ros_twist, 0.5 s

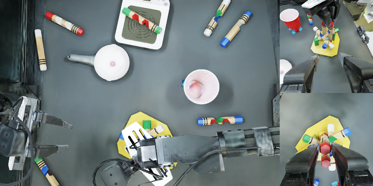R -106 37 168, -19 30 -94, 84 54 0, 19. L -53 200 258, -16 -83 -53, -98 19 0, 35. Camera 7 -5 863, 7 6 -100, 0 -100 -6

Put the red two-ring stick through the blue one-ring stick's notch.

right_twist: {linear: {x: 0.000, y: 0.000, z: -0.010}, angular: {x: 0.00, y: 0.00, z: 0.00}}
right_gripper: {position: 0.000}
left_twist: {linear: {x: 0.000, y: 0.000, z: 0.000}, angular: {x: 0.00, y: 0.00, z: 0.00}}
left_gripper: {position: 0.036}
